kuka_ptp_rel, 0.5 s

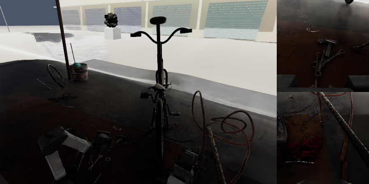R joints -1 72 70 -42 1 0, 329 -314 294, 72 -3 -70, -4 -100 1, 73. L joints -14 89 34 20 -30 -20, 371 283 122, 81 30 -51, 35 -94 0, 31. Camera -185 -366 1010, 75 49 -45, 55 -84 0

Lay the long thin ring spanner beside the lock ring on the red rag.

L: PTP_REL {A1 1.42, A2 5.97, A3 -2.32, A4 8.43, A5 -0.01, A6 -0.06}
L: GRIP(31.2)
